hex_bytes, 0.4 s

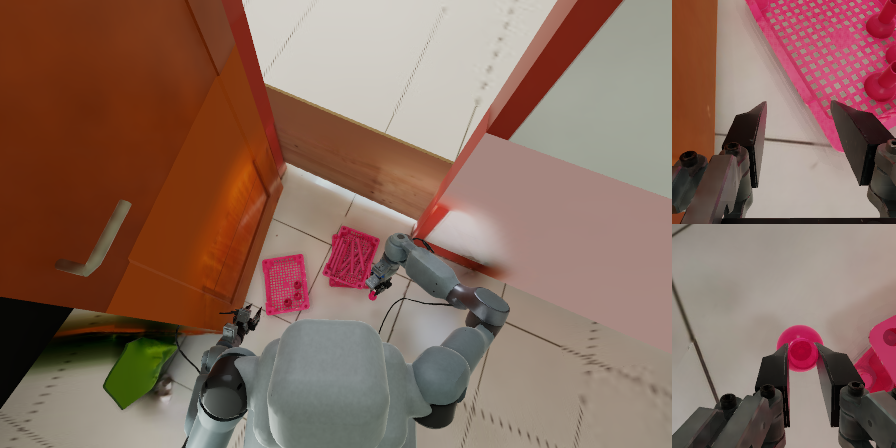R 155 1374 216, -22 89 -41, -67 17 72, 18. L -331 1388 163, 21 71 68, 95 0 -30, 41. Camera 1491, 0 93 36, 100 0 0

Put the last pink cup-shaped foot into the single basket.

9A7A467FA85490F9B5F9D800800800800800800959
